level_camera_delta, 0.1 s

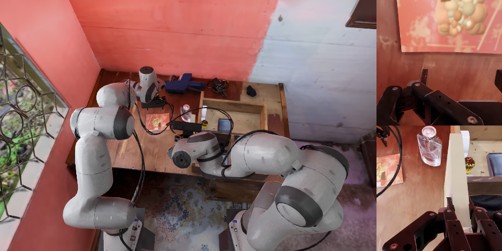R 8 1019 519, 10 75 66, 99 -1 -14, 20. L -206 1192 796, 0 100 -1, -100 0 -7, 88. Camera 1224, 0 87 49, 100 0 0

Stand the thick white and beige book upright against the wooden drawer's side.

R505504500500500501480 L500500500500500500500
